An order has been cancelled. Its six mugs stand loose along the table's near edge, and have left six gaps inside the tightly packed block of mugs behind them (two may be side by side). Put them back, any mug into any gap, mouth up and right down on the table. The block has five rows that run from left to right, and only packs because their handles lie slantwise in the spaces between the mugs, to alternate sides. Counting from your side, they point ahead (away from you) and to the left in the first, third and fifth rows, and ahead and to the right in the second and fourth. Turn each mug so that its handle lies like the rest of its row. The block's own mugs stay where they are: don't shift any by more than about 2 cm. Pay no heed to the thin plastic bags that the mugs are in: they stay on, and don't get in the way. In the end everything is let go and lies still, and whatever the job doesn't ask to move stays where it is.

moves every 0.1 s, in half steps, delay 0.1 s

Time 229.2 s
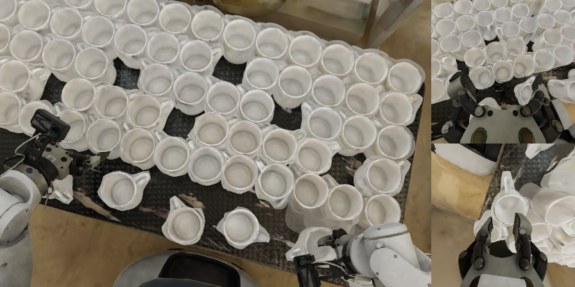C579 R562756237483598496478500598044e615665180 L426739302544558569586496449121e403725183

R499504488501486496500
R496504486501488496500
R497502490501490496500
R496502493501492498500
hold
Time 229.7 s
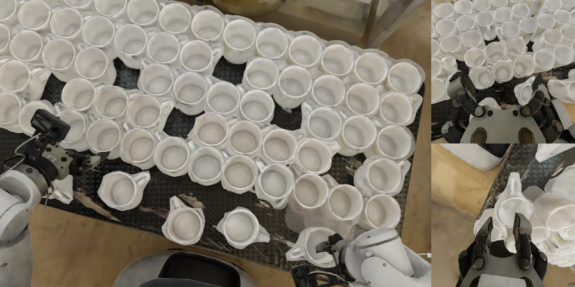C579 R561757235487599496469500595044e615662181 L426739302544558569586496449121e403725183

Re498488507
Re498488507
hold
hold
hold
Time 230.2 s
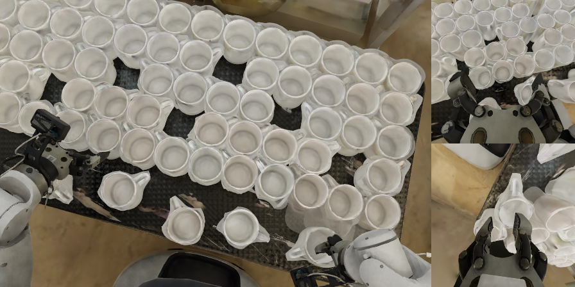C579 R561757234487599496467500595044e614661182 L426739302544558569586496449121e403725183

hold
R504512499
R507526496
R506534492
R502532493e496486526
R501526496e496478532
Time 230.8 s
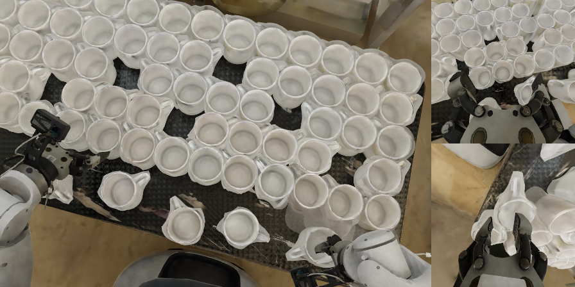C579 R562762234487599497467499595044e614661183 L426739302544558569586496449121e403725183

R506520498
R504516501
R502516499
R501516498e493480527
R501514498e492474531
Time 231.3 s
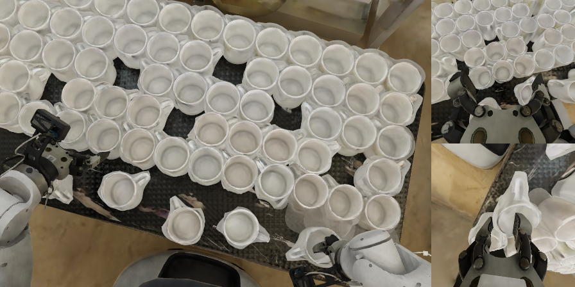C579 R562766234487599496467499595044e614659188 L426739302544558569586496449121e403725183

R506512498
R504506501
R502504499
hold
hold
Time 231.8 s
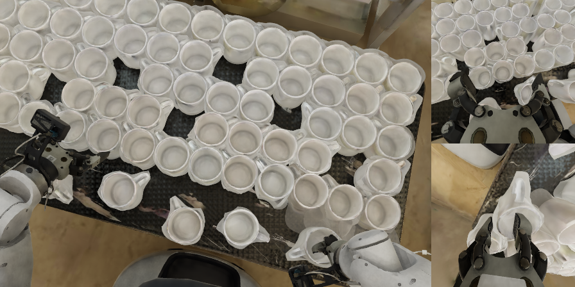C579 R562768234487599496467500594044e613656192 L426739302544558569586496449121e403725183

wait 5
R500500500500500500494
R500500500500500500494
R500500500500500500488
R500500500500500500488e496488509
R500500500500500500488e496488509
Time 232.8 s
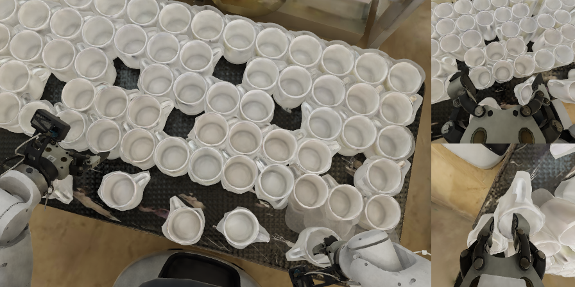C579 R562768234487599496467500594034e613656192 L426739302544558569586496449121e403725183

R504498501500500500488
R502498501500500500488
R502498501500500500488
R501498502500500500489
R501500502500500500494
